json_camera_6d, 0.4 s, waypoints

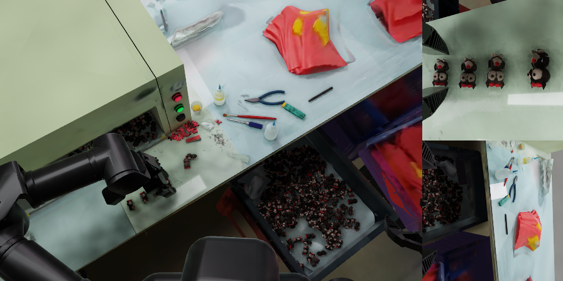R 469 164 942, -29 -48 83, 92 -36 12, 94. L -133 134 1165, 28 26 92, -47 -80 37, 44. Camera 1142, -2 -38 -92
{"right": {"position": [0.469, 0.164, 0.942], "rotation": [-0.245, -0.798, -0.551, 0.924, -0.364, 0.116], "gripper": 0.094}, "left": {"position": [-0.133, 0.134, 1.165], "rotation": [-0.834, 0.542, 0.104, -0.473, -0.799, 0.372], "gripper": 0.044}}

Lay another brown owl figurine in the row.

{"right": {"position": [0.469, 0.164, 0.942], "rotation": [-0.245, -0.798, -0.551, 0.924, -0.364, 0.116], "gripper": 0.094}, "left": {"position": [-0.132, 0.121, 1.136], "rotation": [-0.834, 0.542, 0.103, -0.473, -0.798, 0.373], "gripper": 0.044}}
